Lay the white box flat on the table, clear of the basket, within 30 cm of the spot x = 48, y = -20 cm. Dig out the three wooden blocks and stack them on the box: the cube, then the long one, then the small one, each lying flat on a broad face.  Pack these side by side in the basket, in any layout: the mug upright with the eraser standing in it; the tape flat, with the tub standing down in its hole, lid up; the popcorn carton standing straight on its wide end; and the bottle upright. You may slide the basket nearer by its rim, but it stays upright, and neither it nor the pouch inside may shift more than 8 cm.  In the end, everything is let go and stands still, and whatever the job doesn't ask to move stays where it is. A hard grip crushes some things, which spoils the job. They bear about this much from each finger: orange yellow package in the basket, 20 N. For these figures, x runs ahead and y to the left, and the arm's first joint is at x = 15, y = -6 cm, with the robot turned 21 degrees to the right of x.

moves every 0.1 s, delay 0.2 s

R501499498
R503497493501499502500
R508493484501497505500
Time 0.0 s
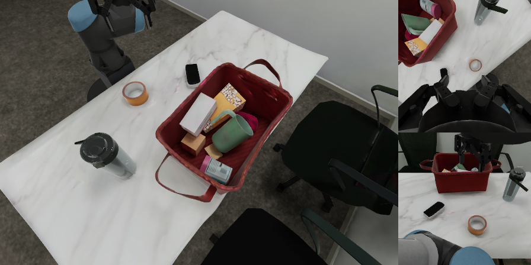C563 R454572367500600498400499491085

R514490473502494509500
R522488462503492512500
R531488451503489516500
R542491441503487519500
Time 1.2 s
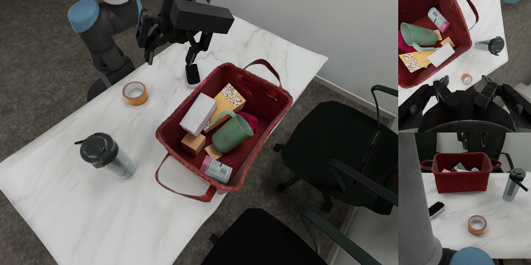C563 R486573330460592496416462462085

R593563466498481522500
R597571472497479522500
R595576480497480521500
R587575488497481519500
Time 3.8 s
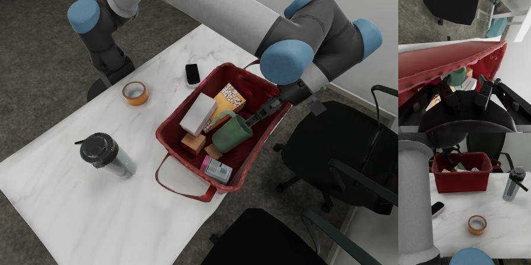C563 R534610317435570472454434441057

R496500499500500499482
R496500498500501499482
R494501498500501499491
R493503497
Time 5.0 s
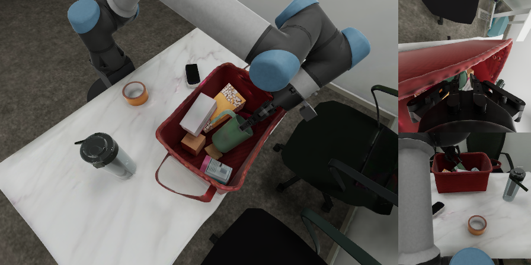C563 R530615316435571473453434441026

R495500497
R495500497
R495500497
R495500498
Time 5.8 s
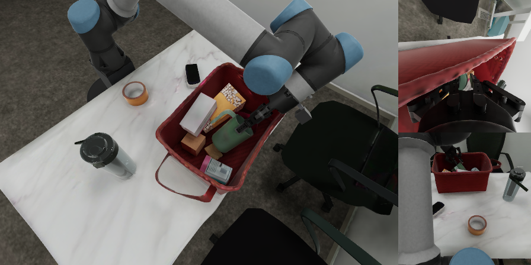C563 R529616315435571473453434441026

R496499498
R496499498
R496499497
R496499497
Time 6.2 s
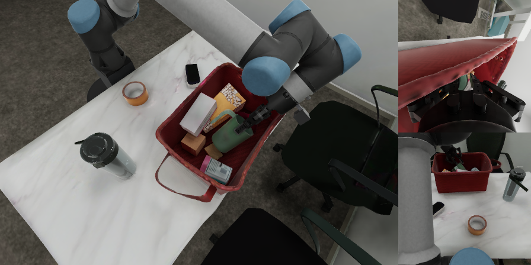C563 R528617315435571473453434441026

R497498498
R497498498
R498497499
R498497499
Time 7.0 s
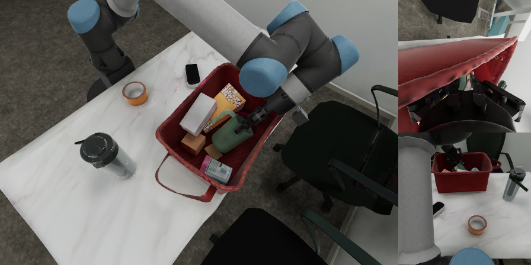C563 R527617314435571473453434441026

hold
hold
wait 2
R501501501500500501474
R501501501500500501474
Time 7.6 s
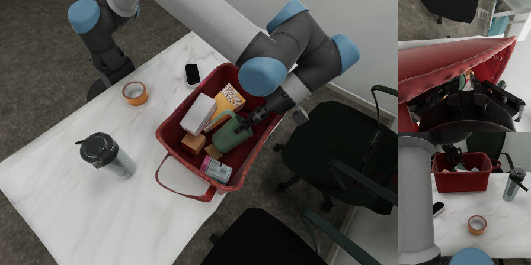C563 R527617314435571473452434441026

R501501501500500500474
hold
R501502500500500500486
R501502500500500500495
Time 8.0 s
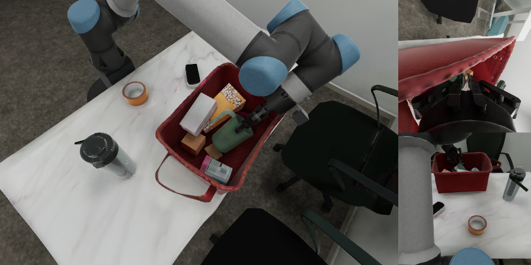C563 R527616314435571473453434442005

R500502501500500500495
R500502501500500500495
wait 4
R500482500
R500462500
R499442500
R500427500
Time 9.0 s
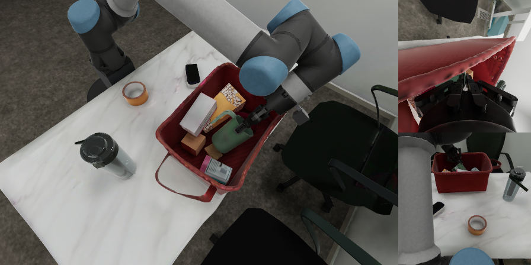C563 R527615314435571473453434441005

R499418500
R499414500
R499412501
R499411501
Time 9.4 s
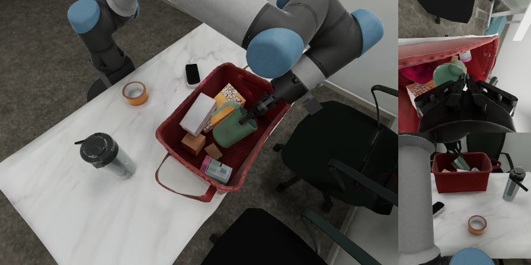C563 R527597314435571473453434441005

R492416505
R485422510
R477428516
R470432520
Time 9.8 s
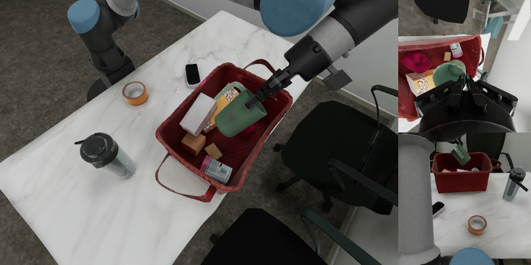C563 R526578315435571473453434441005

R464434524
R460435526
R456436529
R453437530
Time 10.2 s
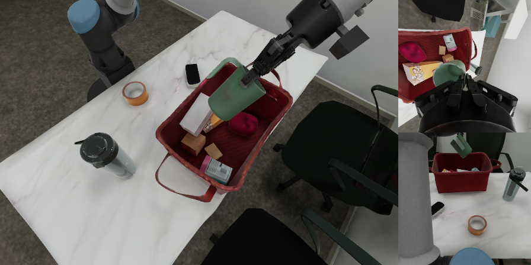C563 R520565319435571473453434441005

R450437532
R449438533
R459452525
R471466517
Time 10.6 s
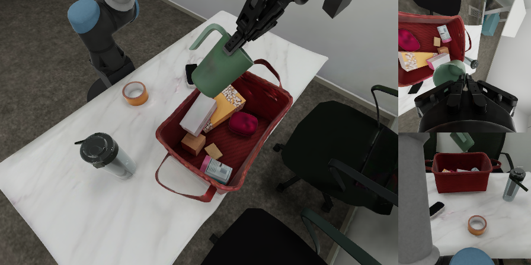C563 R510550327435571473453434442005

R482479510
R489488505
R493493502
R495495501
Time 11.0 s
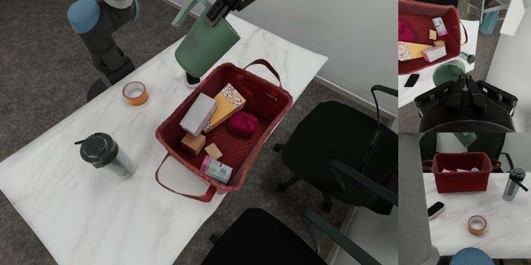C563 R504543331435571473453434442005

R496496501
R498498500
hold
hold
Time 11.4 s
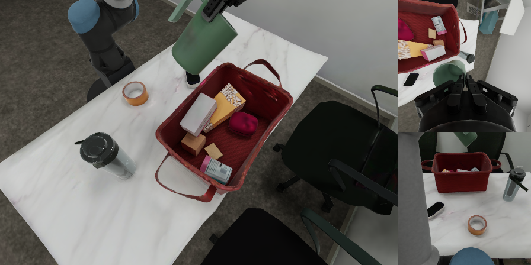C563 R502542331435571473453434442005

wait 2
R500502500
R497506499501501499495
R492513499503502497495
R486521499505503495495
R480529500506504492495
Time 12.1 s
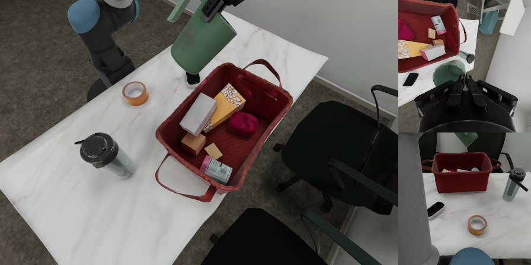C563 R502542331435571473452434441005

R474538501508505490495
R468546503509506488495
R463555506510506486495
R459562510511506483495
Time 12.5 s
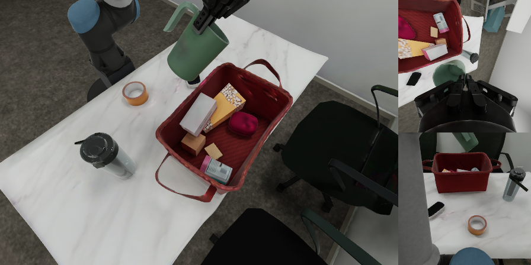C563 R497550331439577479446441440005

R455569514511506481495
R453574519511506480495
R452578524510505478495
R452581529509505477495
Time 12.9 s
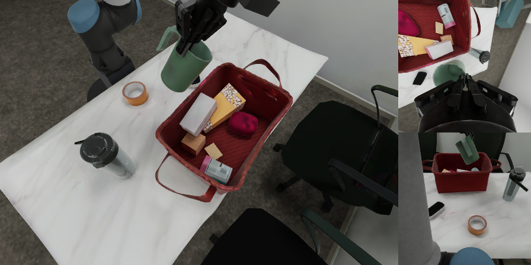C563 R485567334451587491434457438005

R452582534508504476495
R454582538507503476495
R457581542505502476495
R460578545504501477495
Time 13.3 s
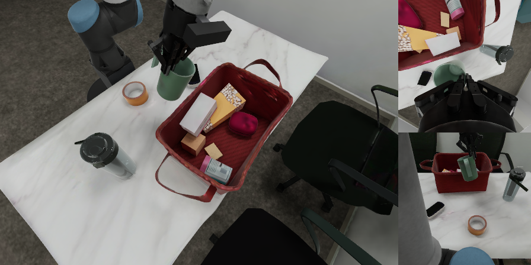C563 R473587341469595499426475438005

R464574546502501478495
R469569546501500479495
R473562545500500481495
R478554542499499483495
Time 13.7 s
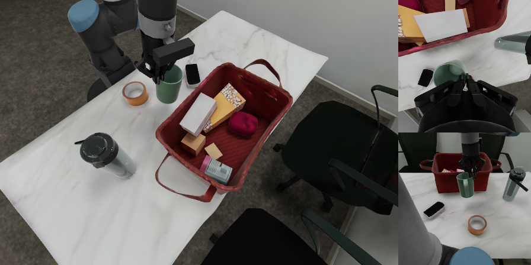C563 R465603351484599501422489439005

R482546537499499485495
R487536530499499488495
R491526522499499491495
R495517514499500494495
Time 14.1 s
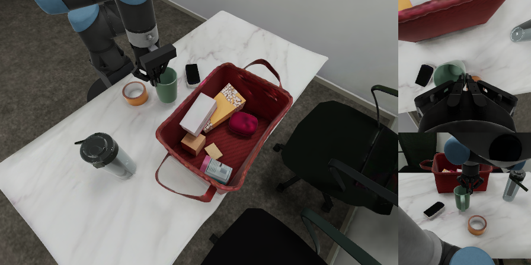C563 R460617361499600500422500438005

R498509508499500497495
R499505504
R500502502
hold
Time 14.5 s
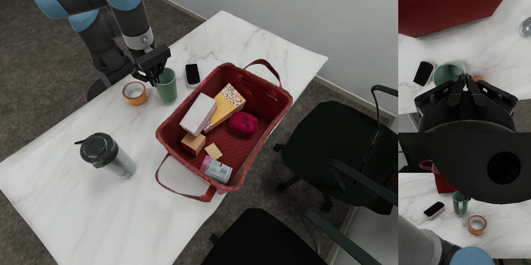C563 R459620364502600500422502438005

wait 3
R501501500
R501502500
R501502500
R501503500
R501504500
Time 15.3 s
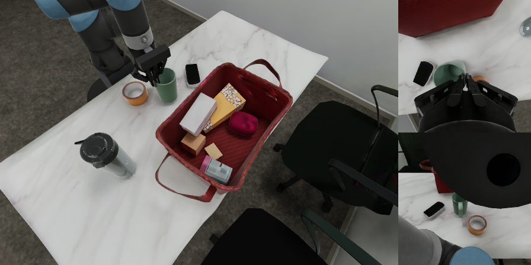C563 R459620364503600499422502438005

R501503500
R501504500502500500495
R500504500
R500504500
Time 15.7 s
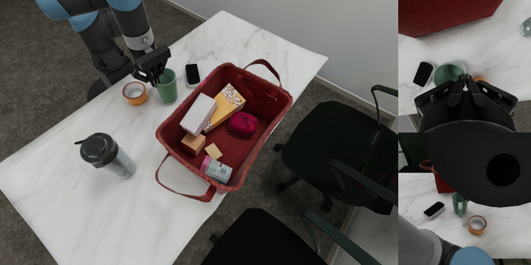C563 R459620364503600499422502438005

R500504500
R500504499
R500503499
R500504499
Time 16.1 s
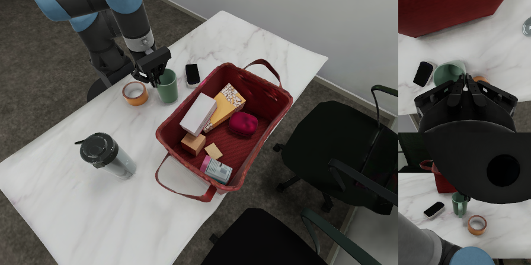C563 R459621364503600500422503438005

R500504499
R500504499501500501495
R500504499
R500504500
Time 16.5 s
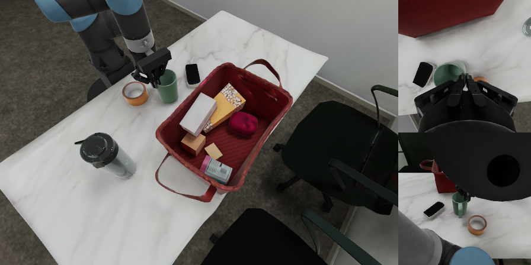C563 R459622364503600500421503438005

R500503499
R500500500
hold
R500499500
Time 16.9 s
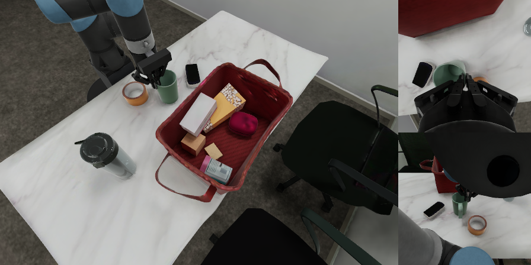C563 R459622364503600501421503438005

hold
R500499500500500500540
R500499500500500500540
R500499500500500500540
R500500500500500500540
R500500500500500500540
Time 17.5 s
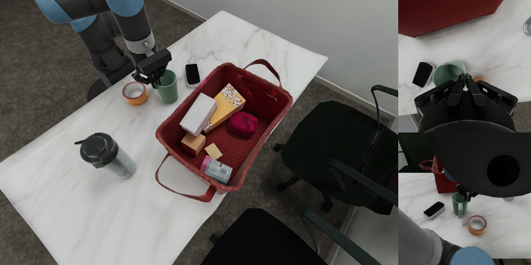C563 R459622364503600501421503438023

R500500500500500500540
R500500500500500500540
R500500500500500500540
R500500500500500500531
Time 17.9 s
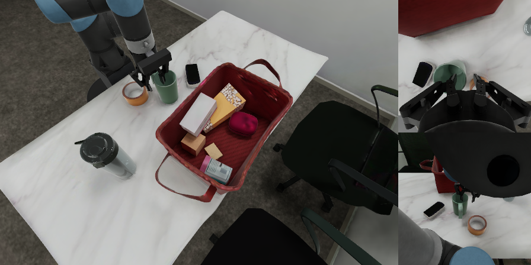C563 R459622364503600501421503438054

R500500500500500500518
hold
hold
hold
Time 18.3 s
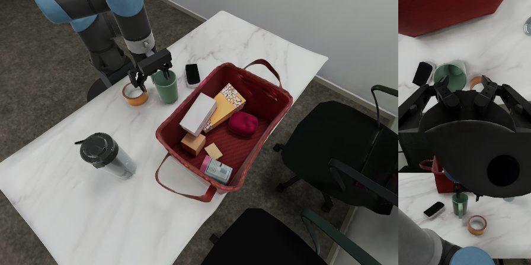C563 R459622364503600501421503438085

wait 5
R500485500
R500470500
R500455500
R500446500
R504441496501492499500
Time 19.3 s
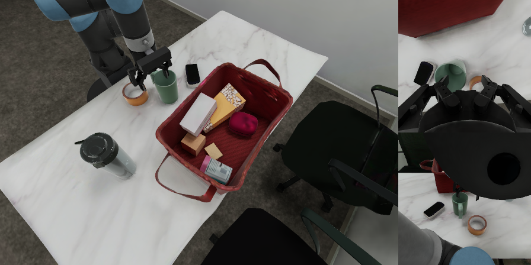C563 R459616364503600501421503438085

R509440492502484497500
R515439487503476496500
R519439482504471495500
R523439479504469495500
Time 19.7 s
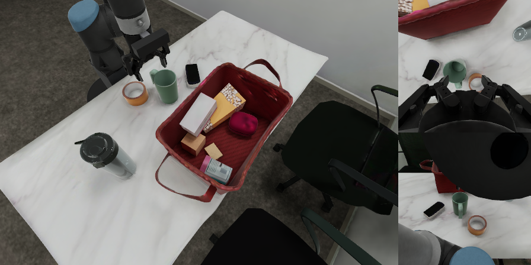C563 R460604362504600502426504432085

R525440476504467495500
R528441474504467495500
R530441472505467495500
R532441471505466495500
